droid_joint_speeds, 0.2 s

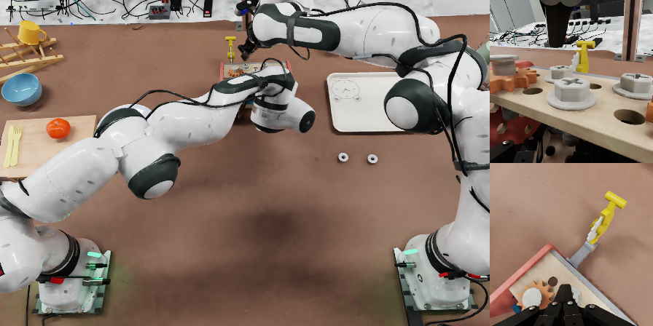R joints 32 44 6 -71 15 133 -15, 636 11 184, 10 39 -92, 69 -69 -21, 0. L joints -61 68 6 -56 63 105 -111, 604 7 82, 76 49 -43, 47 -87 -15, 32. Camera -188 -2 1049, 44 2 -90, -1 -100 -2

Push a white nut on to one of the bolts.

[0.00, 0.00, 0.00, 0.00, -0.01, -0.02, 0.01, 1.00, 0.00, 0.00, 0.00, 0.00, 0.00, -0.01, 0.00, 1.00]
